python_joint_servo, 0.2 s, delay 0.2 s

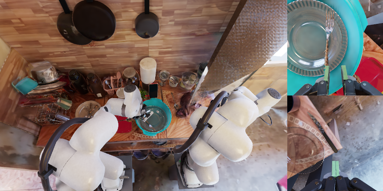R joints -91 -19 37 -145 15 129 -32, 252 -629 212, 0 0 -100, -52 -86 0, 0. L joints -22 -20 -10 -153 -18 132 120, 314 52 188, -10 -14 -99, -69 72 -3, 25. Camera -91 28 1210, 49 0 -87, -5 -100 -2
right.servo_j([-1.592, -0.331, 0.640, -2.538, 0.255, 2.254, -0.562])
right.gripper.move(0.000)
left.servo_j([-0.379, -0.344, -0.173, -2.678, -0.312, 2.300, 2.089])
left.gripper.move(0.025)

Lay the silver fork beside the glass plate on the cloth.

left.servo_j([-0.405, -0.252, -0.188, -2.594, -0.313, 2.261, 2.124])
left.gripper.move(0.020)
